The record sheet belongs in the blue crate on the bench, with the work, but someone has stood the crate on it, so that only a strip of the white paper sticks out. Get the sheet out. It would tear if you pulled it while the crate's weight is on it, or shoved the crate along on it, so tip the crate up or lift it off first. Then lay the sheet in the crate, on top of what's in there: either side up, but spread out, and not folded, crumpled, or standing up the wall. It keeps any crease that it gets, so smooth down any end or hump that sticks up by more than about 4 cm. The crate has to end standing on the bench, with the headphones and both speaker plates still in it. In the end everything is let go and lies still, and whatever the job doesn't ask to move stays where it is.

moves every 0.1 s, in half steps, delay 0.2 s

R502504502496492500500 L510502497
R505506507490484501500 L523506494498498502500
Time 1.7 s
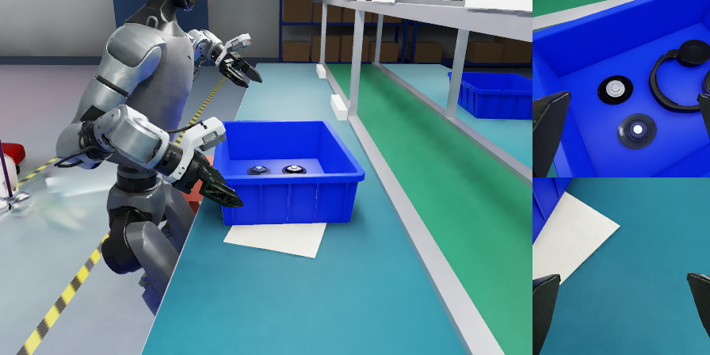C522 R486576419574559532538503407082e419559433 L491555554575556465459498409082e431556555

R507510509488478501500 L531508491
R505508507488480501500e488478475 L527510491498498504500
R505510507488480501494e487474473 L527510493498498504500
R507508511488478499494 L527510493498496504500e517492512
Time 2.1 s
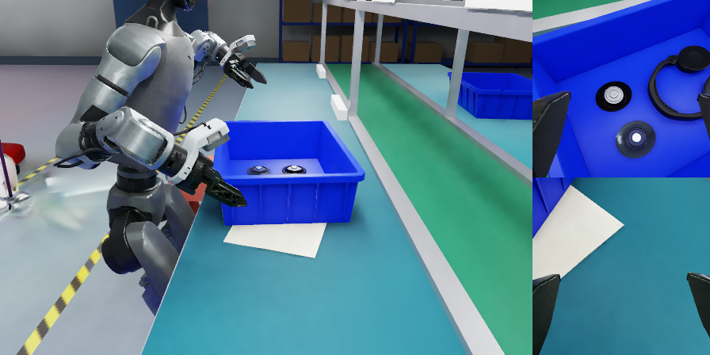C522 R487577420571561535545498411082e420558431 L495556553575556464460495409082e434556556

R509508513490478497500 L529510493498496504500e519492512
R505508509490480499500 L526510485495500506500
R505508507488480501500e500480476 L526510485496498504500
R505510507486478501500e501478474 L524512482497498506500
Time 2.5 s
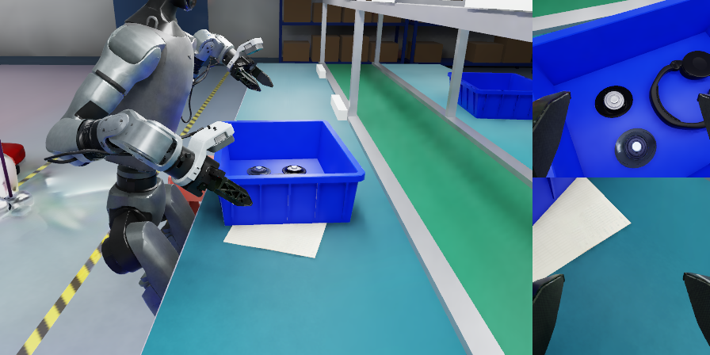C522 R488579421567563540556492418077e419555427 L500558552575557465462493408082e437556558

R507510507486478499500 L522512480497496506500
R507508509490480499500 L518512480497498506500
R506508505488480499493 L517510476495498506500
R506508505486480501493 L519508472496498504500
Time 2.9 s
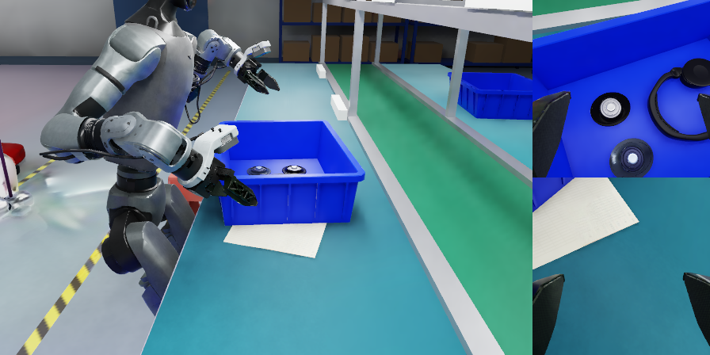C522 R489581423561567543567487427077e419553423 L504560549574558466465491407082e442557558

R506510505486478501500e508482479 L517508468494498503500
R506508505486480501500e508480477 L517508472494500503500
R506508505488480499500 L515508471496500504500
R505508509490480499500 L515510471496498504500
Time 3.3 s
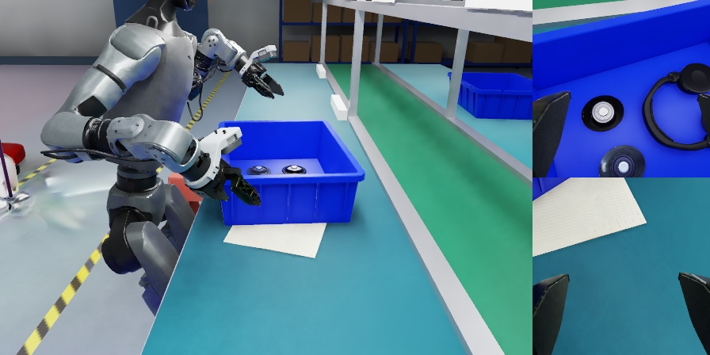C522 R490582424555571545576481437070e421551421 L508562545574559466467487406082e444556559

R506508505488480499500 L513510467496498504500
R506508505486480499500 L511510469495500506500
R506508505486480501493 L511510469495500506500e499490508
R506508505486480501493 L511510469493498505500e491484511
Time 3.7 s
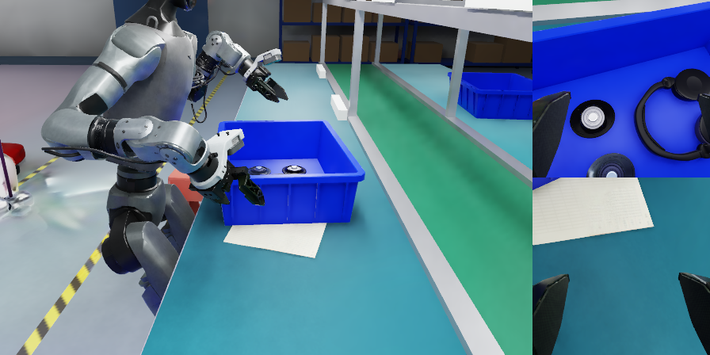C522 R491584425550573547582477448070e423549418 L510564541573560467470485406082e447556559

R508508503486478501500e516484482 L516508465494496501500
R506508503488480499500e514484481 L515504467492498501500
R508508503486480499500 L513504469494498501500e501484510
R509506507488480497500 L513506469494498503500e503482512
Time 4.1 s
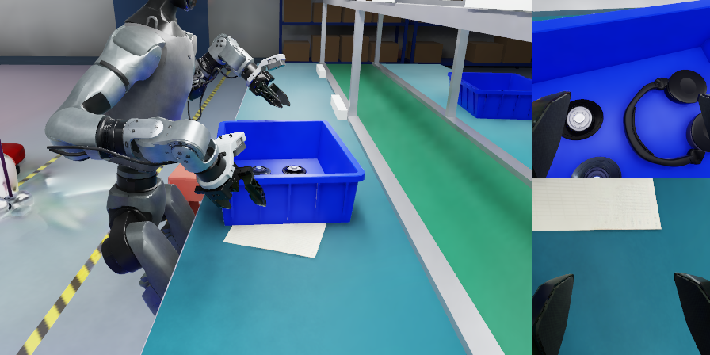C522 R492586426543578546589474461064e426548416 L512567536571562467472482406082e446555560

R510506505486480497500 L516506465496496502500
R508506503486482497500 L514504465494498501500
R508506503486482499494 L513504469496498502500
R508506503486480499494 L511504469496498504500
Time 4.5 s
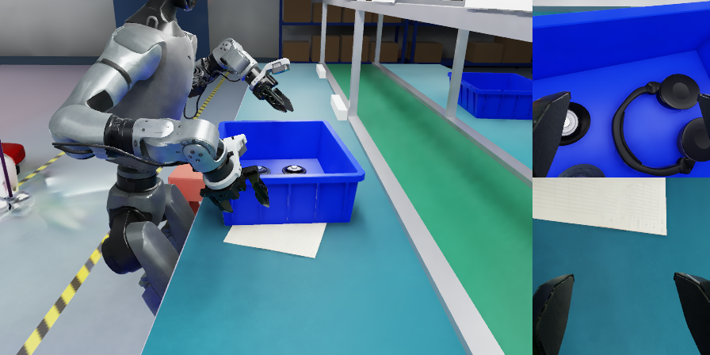C522 R493587428538580546592471475064e429547414 L514569531571563467475479406082e447553561

R508508503484478498500 L513506467496496504500
R506508501486480499500 L509506469496496504500
R506506501486480499500 L509504469496496504500e518494502
R506506503486480499500 L509504469495498506500e520492502
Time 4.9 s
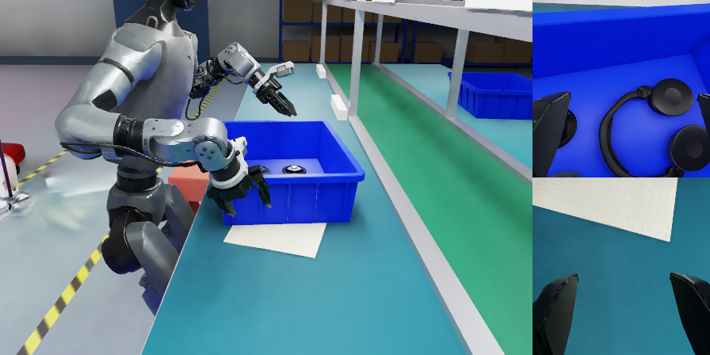C522 R494589429533584544594469489059e432547413 L516570526570564468478477405082e451554560

R508506503484480496500 L512504465496498504500
R508506503486482497500 L511504469494496503500
R508506501486480497494e519488490 L509504471496496504500
R510506501486480497494e521488490 L509504469496496504500
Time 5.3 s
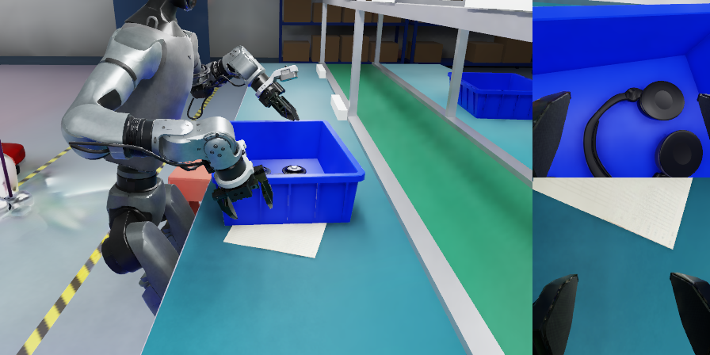C522 R494590430528587541595468503059e434546412 L518572521569565468480474405082e455554560

R510506503484480496500 L510502465496496504500
R510506505486482497500 L509504469495498506500e525504490
R510504503486480497500 L507502469497498506500e525502490
R510504503486480497500 L509504469497498506500
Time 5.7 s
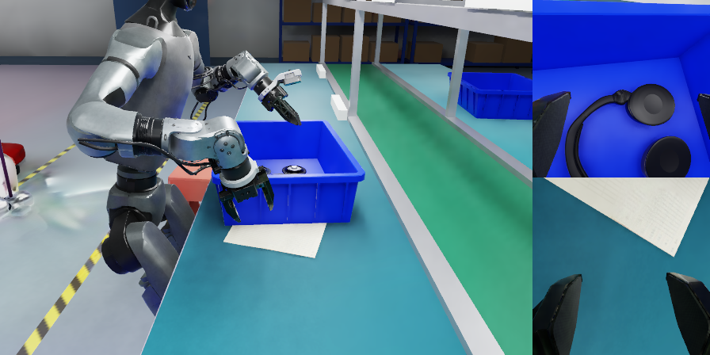C522 R495592431524590537593468517054e437545411 L520573516567567468484471406082e458556557

R508506501484480496500 L509502467496496504500
R508506501486482497500 L509502469496496504500
R508504501486480497500 L507500469498496504500
R510504501486480497500 L509500469500496504500
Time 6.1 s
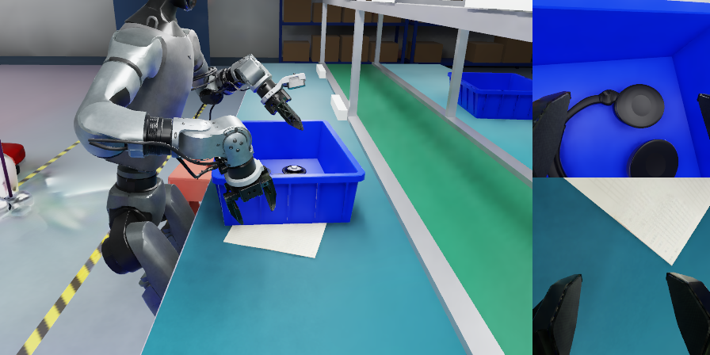C522 R496593432521592533590469531054e440545410 L521575511565569468487469406082e463558554

R510506501484478496500 L509500467498498504500
R508506499484482496500 L509500471498498504500
R508506499484482494494 L509500471498498504500
R508504501484480494494 L509498469498496504500
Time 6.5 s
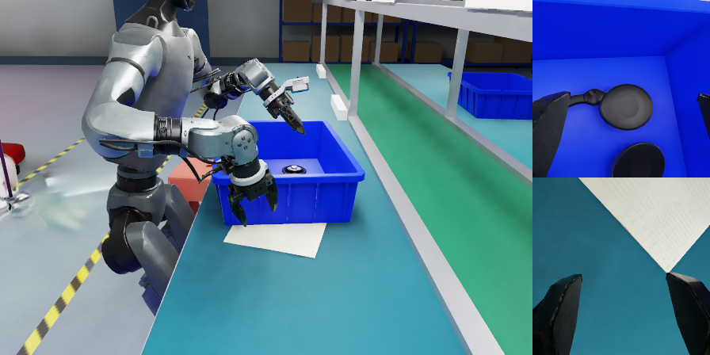C522 R497595434518594529585470544054e443545410 L522576505563571469490468406082e467560550

R512502505484478494500 L510498465
R512502505486480495500 L509496469498498502500
R510504503486480495500 L511496471500496502500
R510504505486480495500 L511496469500496502500
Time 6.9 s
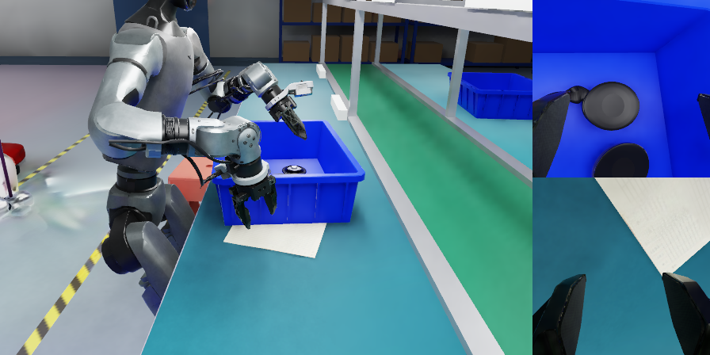C522 R498596434517596523578473556049e446546411 L523577500561573469492466406082e470561546

R512504505486480495500 L511496467498496502500
R512504505488482495500 L511496471500498502500
R510504503486480497500 L511496471500498502500e516508463
R510506503486480495500 L511496467498498502500e514508459
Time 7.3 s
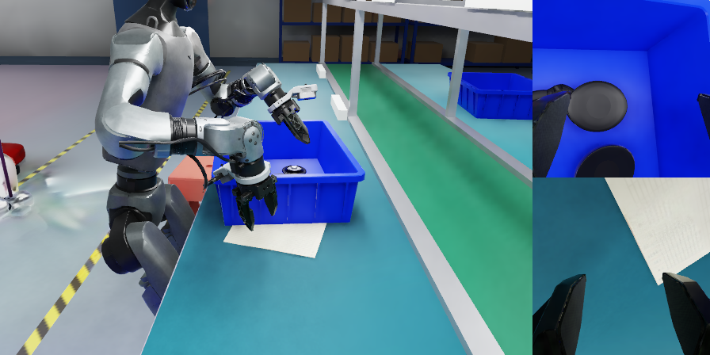C522 R499598436516597518570476568049e448546411 L524578495559575470496466406082e473562541

R512506505486480495500 L511494467498496502500
R512504505486482495500 L515492475
R514502505486482495495 L511492469500498500500
R512504503486480495495 L509494467500498502500
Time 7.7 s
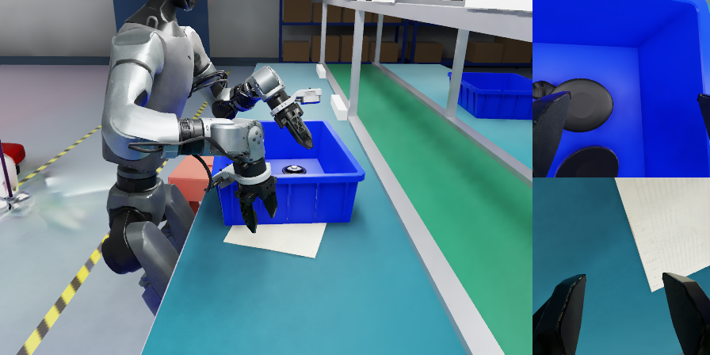C522 R500599437516598512560481577049e450547412 L524579489556577470499465407082e475564535

R512504505486480495500 L510492465498498502500
R512504503486480495500 L511494469498496502500
R512502505488482495500 L511492471
R512502503488484495500 L511492471498498500500
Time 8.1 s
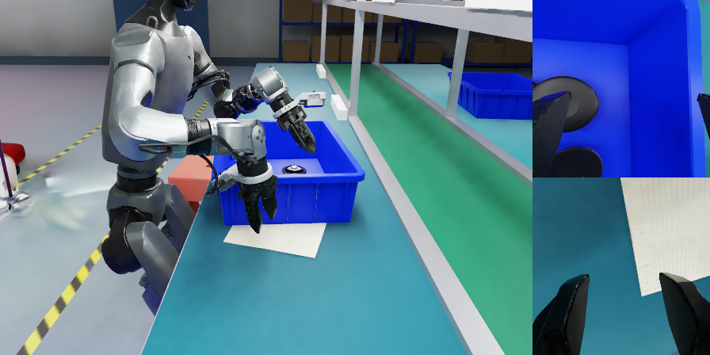C522 R500601438516598507550486586044e453547413 L525580484554579471502464407082e477564530

R512502503490486495500 L509490473e506500464
R510500501490488495500 L509490475498500500500e504500464
R510500501492488497500 L510488481
R512498503492490495500 L510490485500498498500
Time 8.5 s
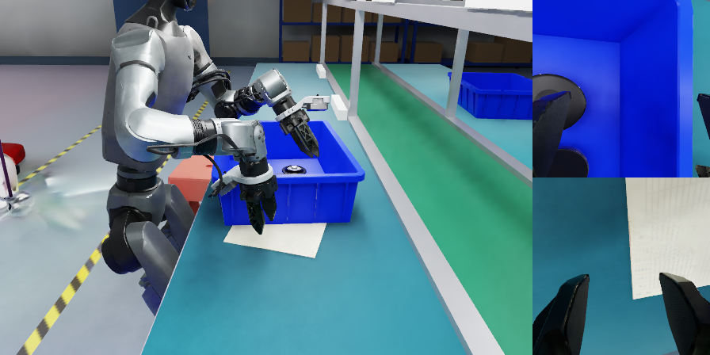C522 R501602439517598503541490591044e455548414 L526581480552580471504464407082e478563526

R512498503494492495500 L510486483
R510498501494494495500 L508486483498500498500
R512496503496492496500 L508486483
R512496503496492496500 L506486481
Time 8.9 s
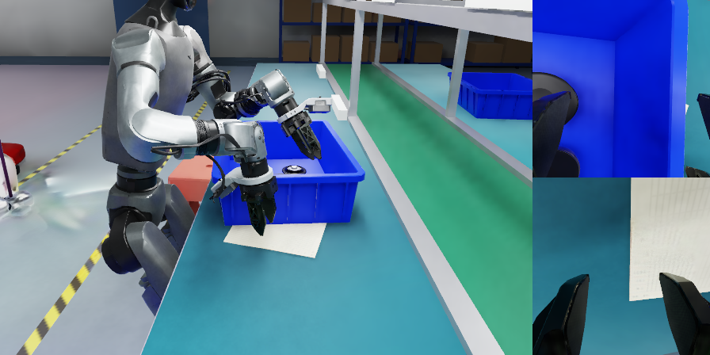C522 R501603440518598500536494593044e456548414 L527581478551581472506464407082e478564522

R512496503496494496500 L506486481498500496500e502496476
R512496503496494496500 L506486481e500498476
R512496503496494496500e512492499 L508486485498500496500
R512496501496494496500 L507488491
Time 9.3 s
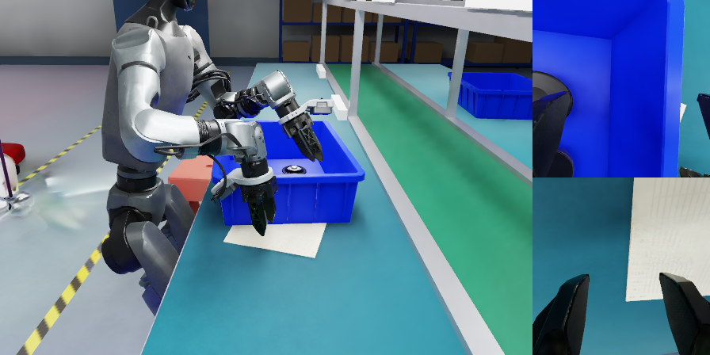C522 R501603440518598498531496595044e456548414 L527582476550582472507464407082e478563520

R510496501496496496500 L506486484
R510496501496496496500 L506484482498502496500
R512494501496496496500 L506484482
R514494501496496496500 L506484482498502498500
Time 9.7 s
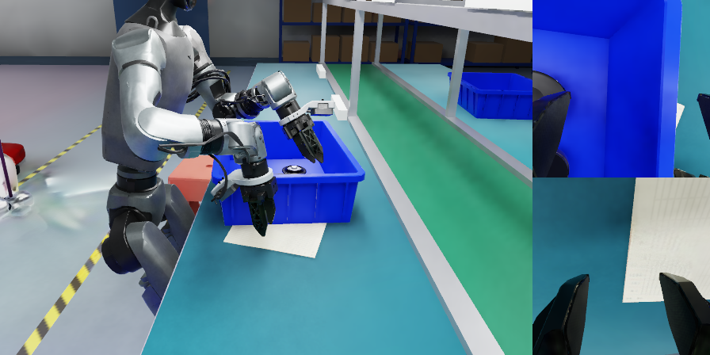C522 R501604441519598497528498596044e457548414 L527582475550582473508464407082e478563518

R512496503496494496500 L506484482
R512496501496494496500 L506484482
R512496501496496496500 L506484482e500496480
R512494501 L506482482496502496500e500496480
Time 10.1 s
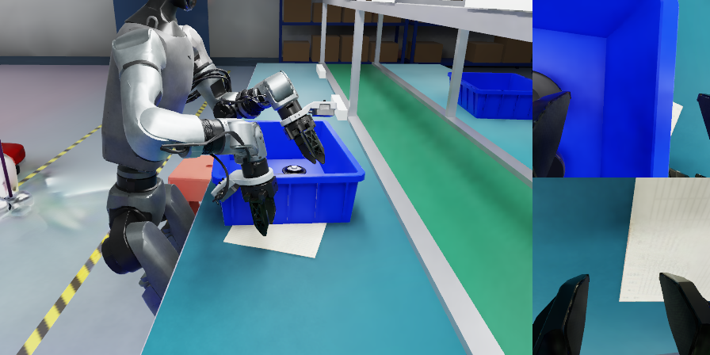C522 R502604441520598496525499597044e458548415 L528582474549583473509465407082e479563517

R510494501 L506482484497502494500
R510494499 L507486495
R512494499 L503484490499502494500
R510494499 L503484488498502496500
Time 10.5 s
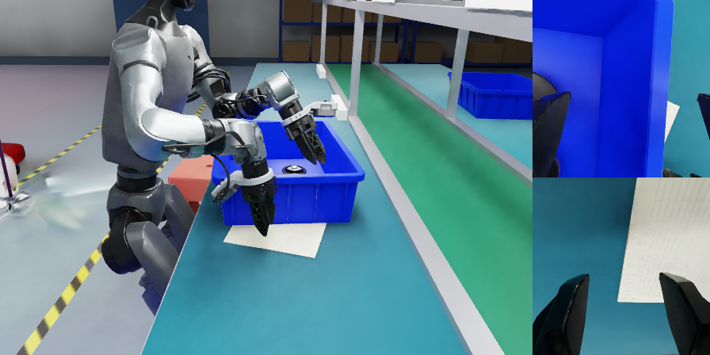C522 R502604441520598495524500597044e458548415 L528582473549583473510464407082e478563515

R506496499 L503484488498502496500
L503488492
L502494496
L500494498
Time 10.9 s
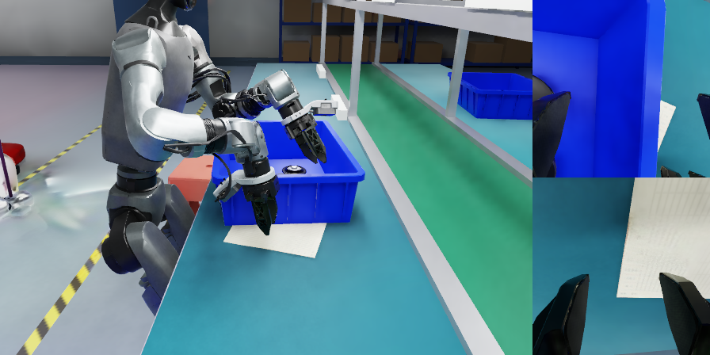C522 R503604441521598495523500597044e459548415 L528581472549582472509464407082e479562514

L500496498
hold
hold
hold
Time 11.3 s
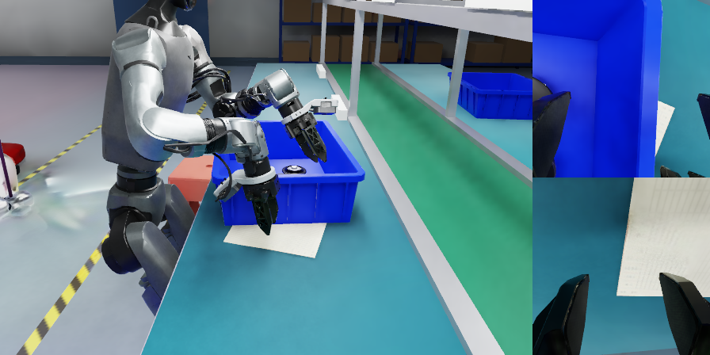C522 R503603441522598495524500597044e459548415 L528581472550582472508464407082e479562514

R500502500 L505510494500500500492
R498504502 L509520489502500500492
R498504502 L509522489502500500495
R498506504 L509524489504500500490
R495508506 L511526489504500502490
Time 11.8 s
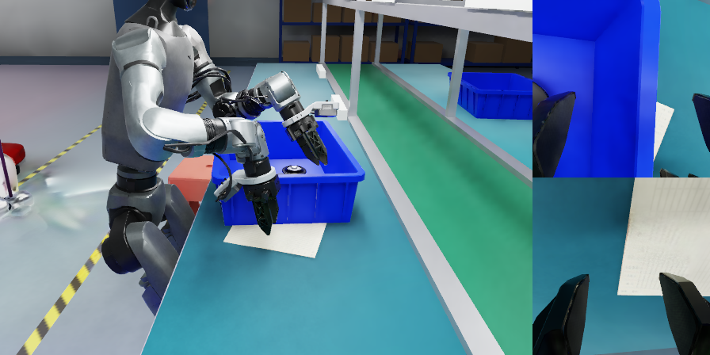C522 R503603441522597494524500597044e459548415 L529582471550582472508464407076e479562514

R493510505 L511524491504500502494
R493510505 L511526491504500502490
R493510505 L511528489504500500491
R491510505 L509524491504500500494
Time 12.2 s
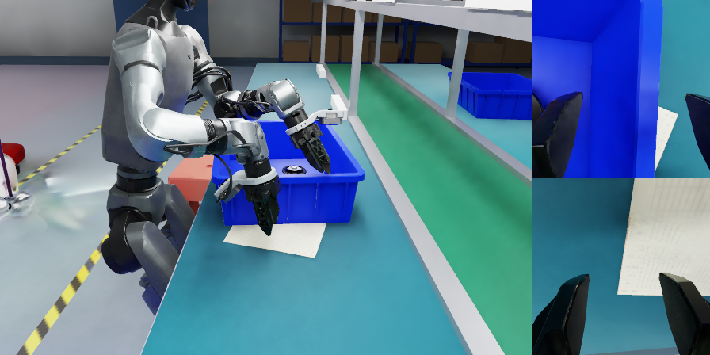C522 R504604441522597494524500597044e459548415 L531586469549583474508466406065e480561513

R491510505 L509526493504500502492
R491510507 L511524491504500502493
R491510507 L507518495
R491510505 L504512500502500500460
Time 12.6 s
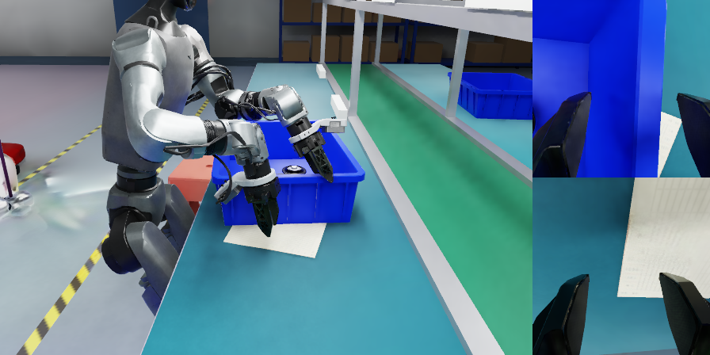C522 R504604441523597494524501597044e459549415 L532590467548584475508467406054e481560511

R491512505 L502504502500500500460
R491512507 L500504502500500500462
R491512507 L500502500498500500474
R491512507 L500502500498500500474
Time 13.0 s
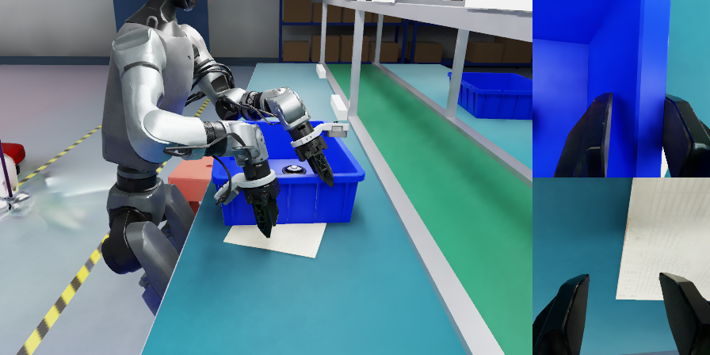C522 R503605442523597494524500597044e459549416 L533591466548584476508469405028e481559510

R491512507 L500502500498500500474
R491512507
R491512507
R489512505 L500494502
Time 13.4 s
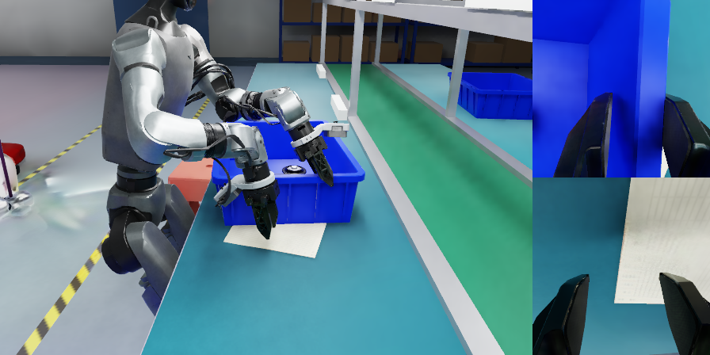C522 R503606442523597494524500597044e459550416 L533591466548584476508469405028e481559510

R489512505 L500488504496500500490
R491512505 L500484504
R491510507 L502480504494498499490
R491510507 L503478506
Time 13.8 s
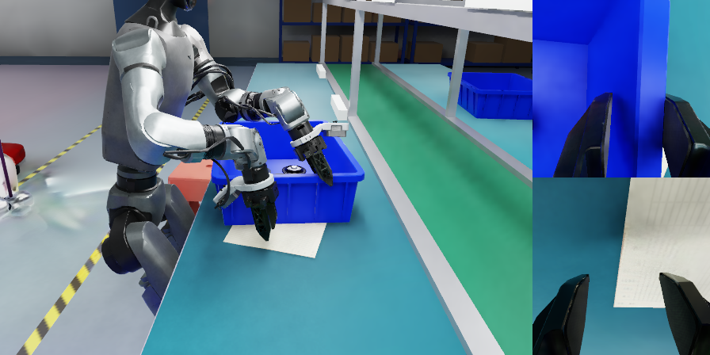C522 R503607442523597494524500597044e458550417 L533591466548584475507468406028e481559511

R491508505 L504478504494498499490
R491508505 L504478504
R491508505 L504480504
R491508505 L504480504496498500490
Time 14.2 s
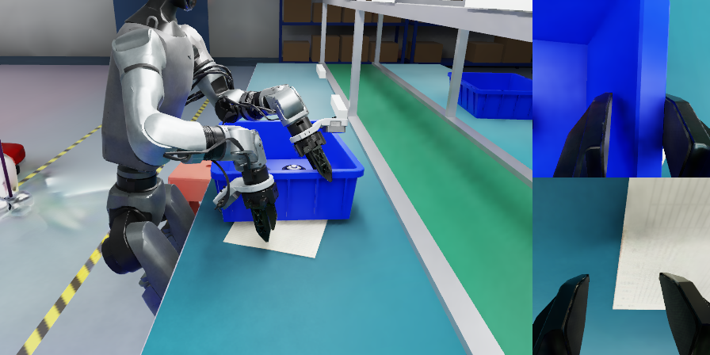C522 R503608443523597494524500597044e458551417 L532589467548583473507465406028e481560512

R493506505 L504482504
R496504504 L504482504
R498504502 L504484504496498500490
R498504502 L504484504
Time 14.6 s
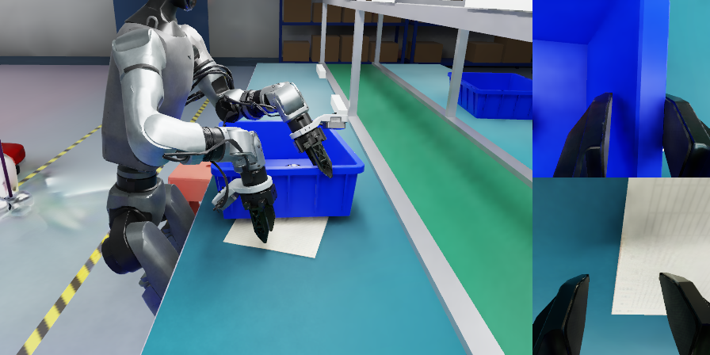C522 R502609443522597494524500597044e458551417 L533587467548583472507464407028e481560512

L502482504
L502484502
R500502502 L504484502496498500490
L504484504
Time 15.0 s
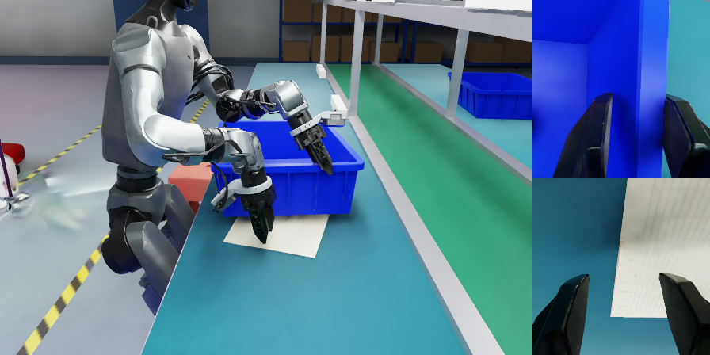C522 R502609444522597495524500597044e458551417 L533586468548582470507463407028e481560513

R500504500 L504484504
L504484504
R500502502 L504484504496498500490
R500502502 L504484504
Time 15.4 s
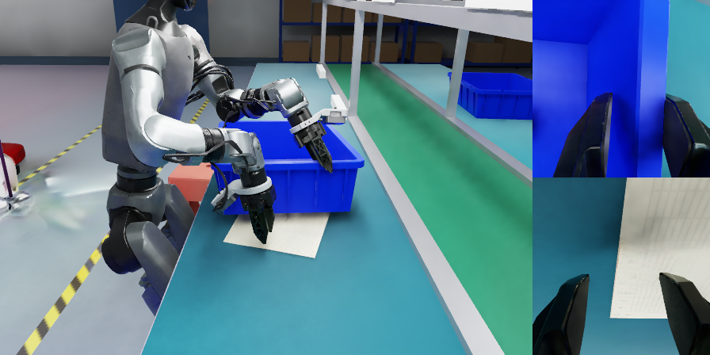C522 R502610444522597495524500597044e458552417 L533585468548582470507462408028e481560513

L502486502
L502490500
L502490500
L504492502
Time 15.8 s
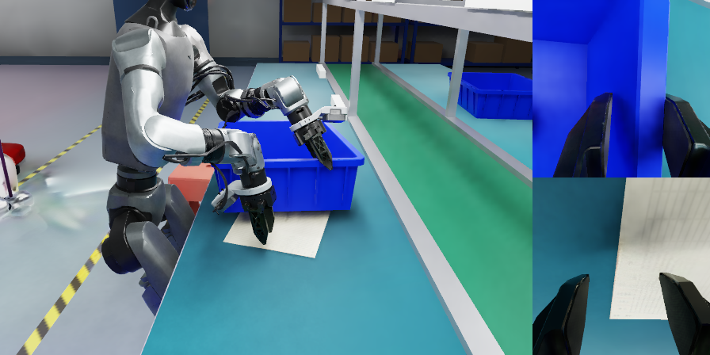C522 R502610444522597494524500597044e458552417 L533584469548582469507461408028e481560513

L504492502
L502492500
L502494500
L502496500
hold
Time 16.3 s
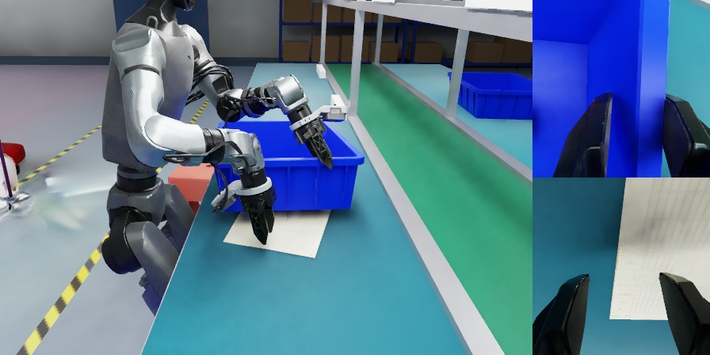C522 R502610444522597495524500597044e458552417 L533583469549582469507460408028e481560513

hold
R500508500
R500514500
R500518500
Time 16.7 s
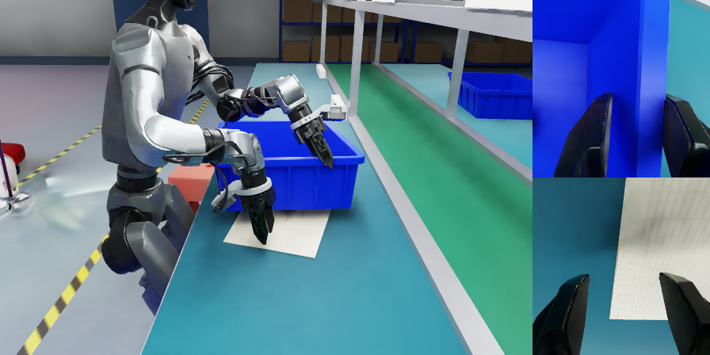C522 R502610444522597495524500597044e458552418 L533583469549582469508460409028e481560513

R500512498
R498510498
R500510498
R500510500
